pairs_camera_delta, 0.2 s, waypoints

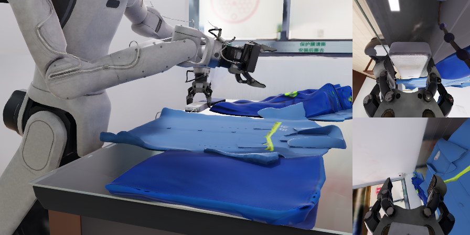R 258 -134 1031, 97 23 10, -24 95 19, 97. L 106 -51 1729, -7 100 -1, 94 7 -33, 84. Camera 279, 0 -98 -18

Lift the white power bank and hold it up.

R: position x=+0 y=+0 z=+0 rotation rx=+0.1 ry=+0.0 rz=+0.0 grip=+1 | L: rotation rx=+0.0 ry=+0.0 rz=+0.1 grip=-41
